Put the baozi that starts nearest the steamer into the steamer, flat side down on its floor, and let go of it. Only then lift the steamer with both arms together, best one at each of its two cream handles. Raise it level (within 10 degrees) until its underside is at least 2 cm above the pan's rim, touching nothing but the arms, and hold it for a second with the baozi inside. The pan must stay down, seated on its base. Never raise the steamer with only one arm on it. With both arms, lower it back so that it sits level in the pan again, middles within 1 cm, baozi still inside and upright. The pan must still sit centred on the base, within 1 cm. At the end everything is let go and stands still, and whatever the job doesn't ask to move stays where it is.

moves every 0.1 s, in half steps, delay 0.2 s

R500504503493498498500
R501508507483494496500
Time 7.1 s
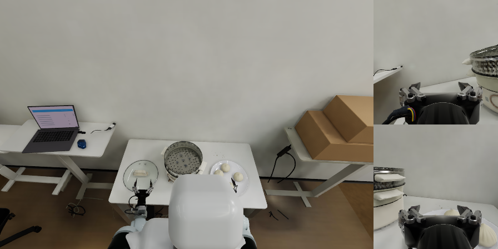C546 R576788390488510599599497512092e575754230 L429772384492506600597525507091e445751220

R502506514472490493500
R504504523464486490500
R504498529462482488500e589486557
R504498531461482487500e597484575
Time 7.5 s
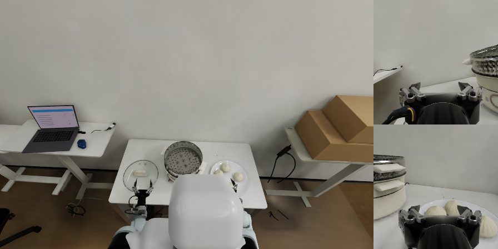C546 R576793390484529594598497517092e582753233 L429772384492506600597525507091e445751220

R504500531458482486500
R501498534460482488500
R505494536465484488500
R508496533468484488500e684344639
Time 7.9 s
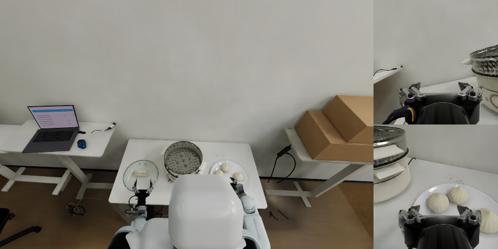C546 R577797394477560577596498529092e600748247 L429772384492506600597525507091e445751220

R525502518475486482500
R539496516484492482500
R516496509493496493500
R514494509
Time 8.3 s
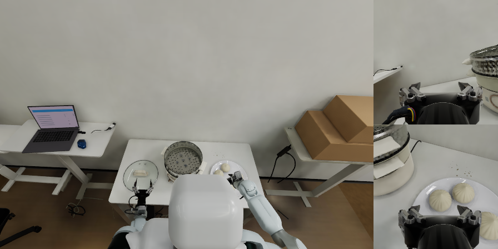C546 R576798398475574562593501537092e623731268 L429772384492506600597525507091e445751220

R505498503
hold
hold
R500504503500506500500
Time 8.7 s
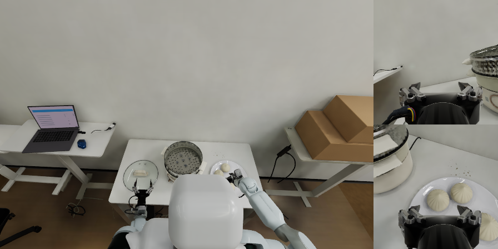C546 R577798399476577559592499539092e627724273 L429772384492506600597525507091e445751220

R495508507500512500500
R480516510500524503500e491516516
R474522516500532503500
R468530524500524503500
R463538531501520504500e465546536
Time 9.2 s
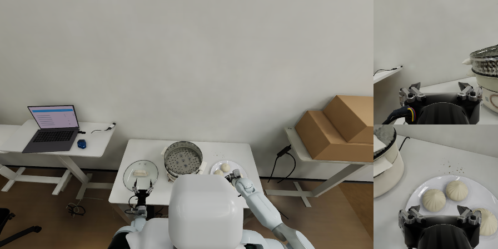C546 R578800401486577562597498525092e626727275 L429772384492506600597525507091e445751220

R476540533500512503500e479522543
R481534530
R494522527
R493518519e503490530
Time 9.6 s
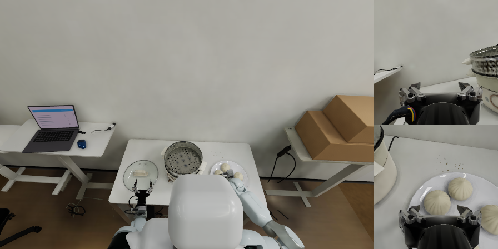C546 R574807405492577563599499513092e620734280 L429772384492506600597525507091e445751220

R493518517e510480532
R502514517
R503510516
R498510513
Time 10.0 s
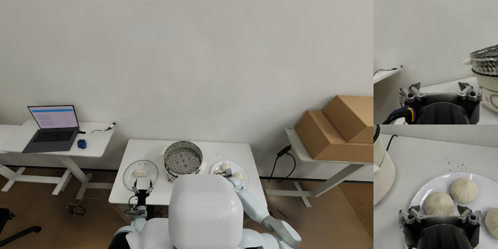C546 R572812410492577563599500513092e620733286 L429772384492506600597525507091e445751220

R495506507e510480520
R497506508e511474525
R505506512
R505504512
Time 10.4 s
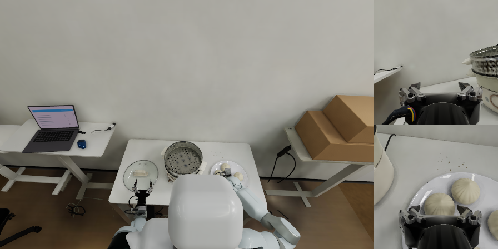C546 R572814412491577564599500513092e620732288 L429772384492506600597525507091e445751220

R498504504500500500467
R496502501500498500467e504492507
R497500503500498500476e504490507
R500500500500500500492
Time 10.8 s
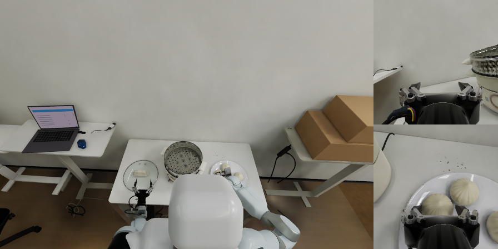C546 R573815413492577563599499513083e621731291 L429772384492506600597525507091e445751220

R500500500500500500492
R500500500500500500492
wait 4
R499486499
R499474499
R498442504
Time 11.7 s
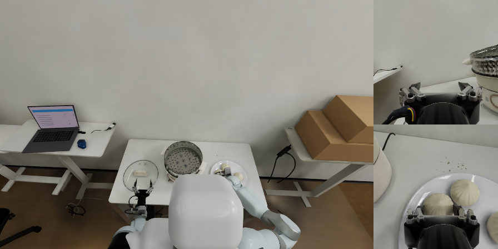C546 R573815413492577563599499514067e621729291 L429772384492506600597525507091e445751220

R500418506e527454506
R492388510504494502490e533438510
R490376509503488500490
R478368514501482499490
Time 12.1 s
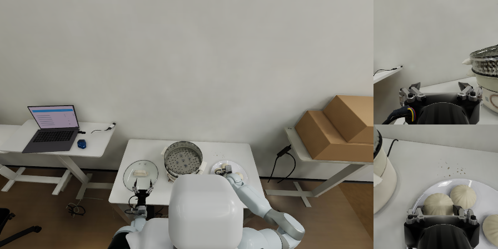C546 R571804412491578563599500514067e624724292 L429772384492506600597525507091e445751220

R464366516504476499490
R451370520506470500490e529384541
R455378519504466499490
R463374528507468496490
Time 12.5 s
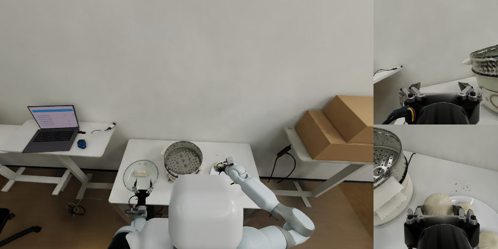C546 R564782412481578560596501529067e629711295 L429772384492506600597525507091e445751220

R463380528507470496490
R472408523506478497490
R485432522504486499490
R489468512503492500490
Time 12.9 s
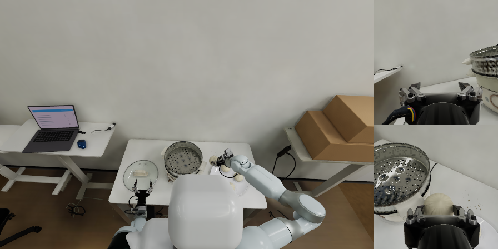C546 R554762414468578554587501550067e632689303 L429772384492506600597525507091e445751220

R497486508
hold
hold
hold
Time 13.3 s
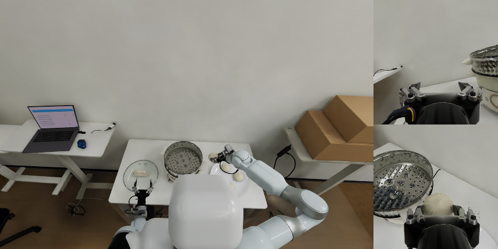C546 R553756416465577554584500554067e632683305 L429772384492506600597525507091e445751220

R480496505501496499490
R461496508500492500490
R420494513500482500490
R391490517501474499490e459476574
R370488517501470499490e447470588
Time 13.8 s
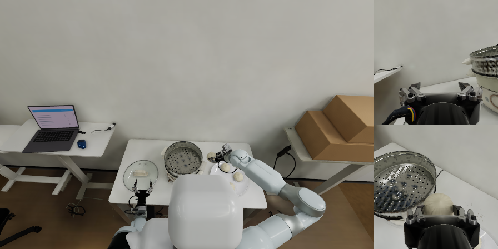C546 R548756417463577552582500558067e630682309 L429772384492506600597525507091e445751220

R369486521501470499490
R367488523500470500490
R367494520500470500490
R379510518501472499490e422476578
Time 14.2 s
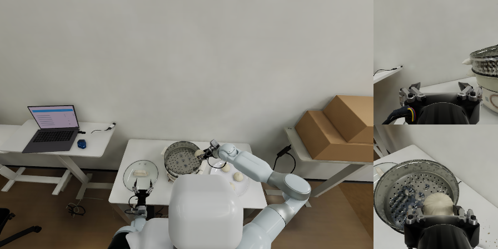C546 R524754420454577544569500572067e620679324 L429772384492506600597525507091e445751220

R392524514501476499490e423478569
R424554509500484497490
R449574506500490500490
R473590497
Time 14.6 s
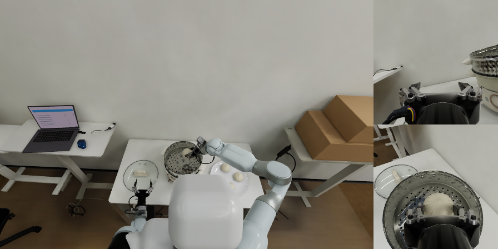C546 R503757424447576536556499583067e607676338 L429772384492506600597525507091e445751220

R486588494e471520521
R492570494e475508517
R497556494
R496542498
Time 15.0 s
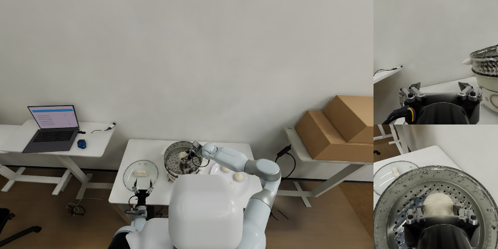C546 R497771425445576535553500585067e600681343 L429772384492506600597525507091e445751220

R497542497
R499532496
R500522497
R499514499500502500524e491492505
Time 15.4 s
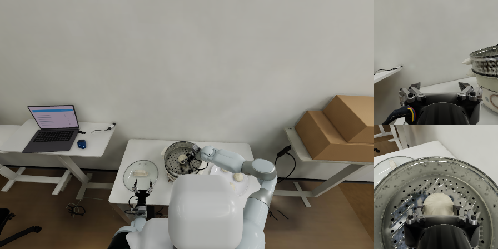C546 R497779424445576534553500585067e598683345 L429772384492506600597525507091e445751220

R499512499500500500524e490488507
R500504497500500497518
R499498499500500500505
R497498497
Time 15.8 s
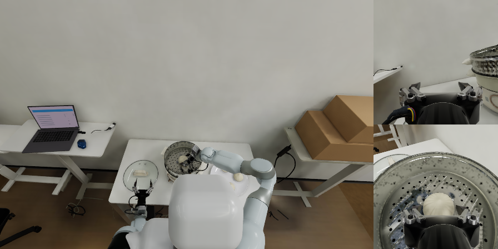C546 R497782424446577534553500585085e597682345 L429772384492506600597525507091e445751220

hold
hold
hold
R506492495 L503500506498500491500
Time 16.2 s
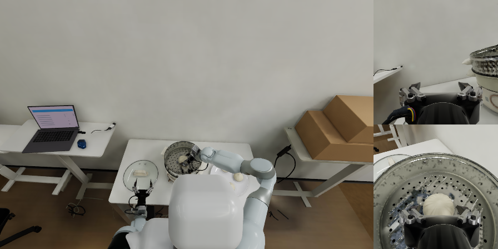C546 R497781424446576535553499585090e597682345 L429772384492506600597525507091e445751221

R513484491 L507500510497500484500
R528460483 L513494523496502469493e458510513
R541444477500498500500 L518496529494502457493e445514523
R554424470 L526492538493506453488
R564414469 L529494541492504446492
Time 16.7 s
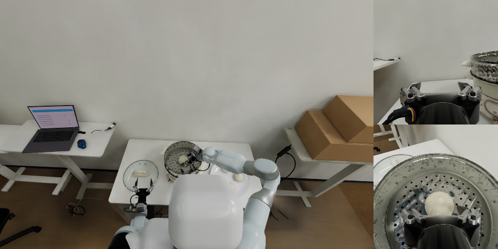C546 R499779422446577534553500585090e600680343 L430773386492510599599511507089e443752222

R577418466501498499500e563444435 L523488544492502443488e483526544
R588430466501496499500e562450428 L523490544492502443492e472526547
R609458466503494500500 L524490545492504446488
R624482464503492500500 L524494545492504443492
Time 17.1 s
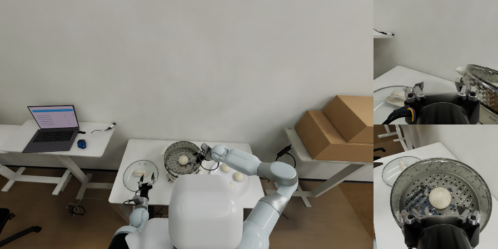C546 R513762413445577532550501586090e613670332 L436773395502519598594466505074e439757230

R628512466500494500500 L520494544492502443489e497524554
R618524470500492500500 L517496543490502441492e484522552
R572544487 L523498544490504444488
R529556506500498500500 L520498546490502444492
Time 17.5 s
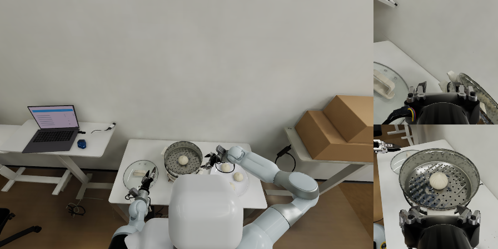C546 R534760405442577528543500590090e623668318 L442773403514523596571430506060e440763240

R496550504e493528519 L520498546489502443487e504518558
R490538501e492524518 L517500549490502441490e487514557
R489516499 L517504546491502451494
R494508500 L519508545491502457500
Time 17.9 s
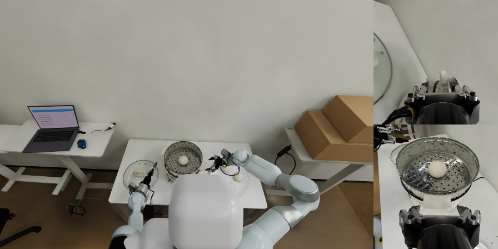C546 R540769405441577527541500591090e625671316 L447772412526521594534407511046e442767252

L512504537493502468500e475506536
L506506527495500480500e449500521
L502508511497500494500
L505506503
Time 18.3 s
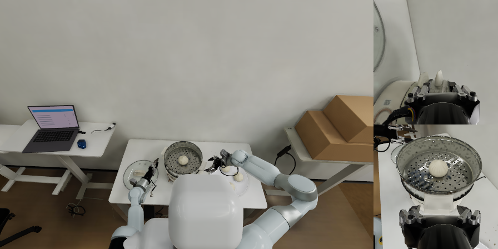C546 R539770405441577526541500591090e625672317 L450773419533517593508402515042e441769261

hold
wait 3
R497504503 L504502507
R494510505 L508504515
R490514504 L515506529e462498523
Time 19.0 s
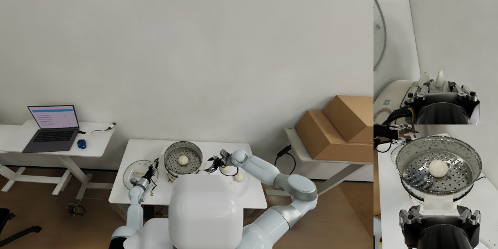C546 R539770406441577526541500591090e624672318 L451774421533517593506402516042e436768262

R487516504 L520510541e452498533
R487516504 L526512541
R487516504 L526510541
R487514504 L520508541e469496541
